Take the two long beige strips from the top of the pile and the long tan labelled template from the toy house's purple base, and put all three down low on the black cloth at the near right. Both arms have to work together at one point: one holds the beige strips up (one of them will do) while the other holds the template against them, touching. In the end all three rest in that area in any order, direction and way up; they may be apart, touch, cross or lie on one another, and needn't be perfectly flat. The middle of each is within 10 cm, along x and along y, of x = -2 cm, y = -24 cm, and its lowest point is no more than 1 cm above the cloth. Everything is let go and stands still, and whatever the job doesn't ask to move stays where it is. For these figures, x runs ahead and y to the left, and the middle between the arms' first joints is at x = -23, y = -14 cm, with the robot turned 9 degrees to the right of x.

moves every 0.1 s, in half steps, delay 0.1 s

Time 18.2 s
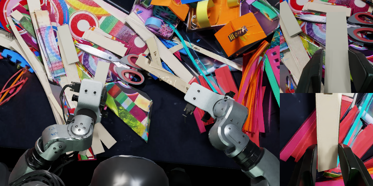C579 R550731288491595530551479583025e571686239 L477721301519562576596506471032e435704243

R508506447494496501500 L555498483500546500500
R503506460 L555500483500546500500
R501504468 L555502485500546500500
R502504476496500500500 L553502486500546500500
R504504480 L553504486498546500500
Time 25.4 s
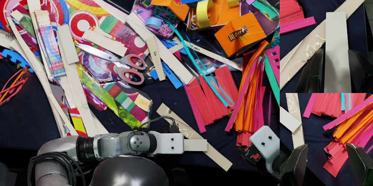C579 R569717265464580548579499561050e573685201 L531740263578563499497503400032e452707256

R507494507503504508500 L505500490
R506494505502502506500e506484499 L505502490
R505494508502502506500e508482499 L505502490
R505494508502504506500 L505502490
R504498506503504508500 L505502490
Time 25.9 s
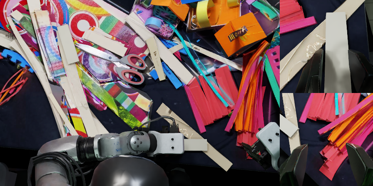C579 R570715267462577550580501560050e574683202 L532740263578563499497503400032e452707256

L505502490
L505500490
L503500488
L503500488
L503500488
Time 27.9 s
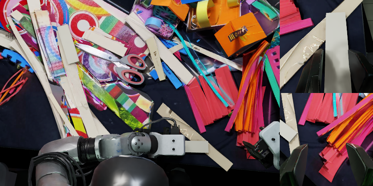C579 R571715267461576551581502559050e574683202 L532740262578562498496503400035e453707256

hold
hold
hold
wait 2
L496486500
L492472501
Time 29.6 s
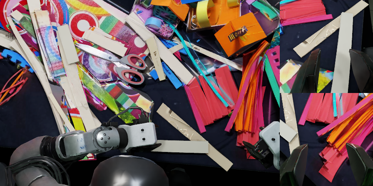C579 R571715267461576551581502559050e574683202 L511723269578562512514500401039e436700252

L458474530501484494500
L466478525503486494500
L468484523502486496500
L464488523502486498500
L472484520502490496500
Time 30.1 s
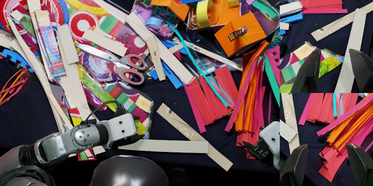C579 R571715267461576551581502559050e574683202 L502720274578559521526499403039e428696245

L475488516502492498500
L481490516502492498500
L483494513502494500500
L485496511500494500500e485478493
L483496511500494500500e486476495
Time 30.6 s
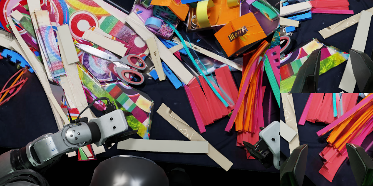C579 R571715267461576551581502559050e574683202 L498718276578558524530500405039e425693242

L485498511500494498500
L485498509500494498500
L487498511
L491498511
L495500508
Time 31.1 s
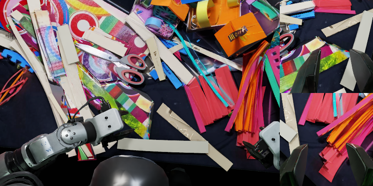C579 R571715267461576551581502559050e574683202 L497718277578557526532499405039e423690241

L495500506
L493502507
L493502507
L493502507
L495500506
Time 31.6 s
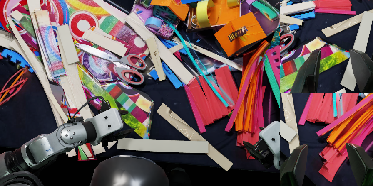C579 R571715267461576551581502559050e574683202 L497718277578557526532499405039e423690241

L495502506
L495502506
L493502507
L495502506
L495502506
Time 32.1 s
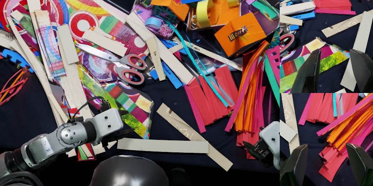C579 R571715267461576551581502559050e574683202 L497718277578557526532499405039e423690241

L493502507
L493502507
L495502506
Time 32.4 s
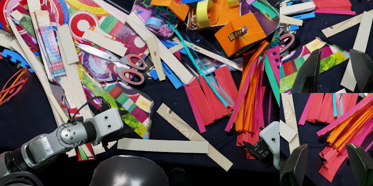C579 R571715267461576551581502559050e574683202 L497718277578557526532499405039e423690241

L495502506
L493502507
L493502507
L493502507
L493502507
L493502507
L493502507
done
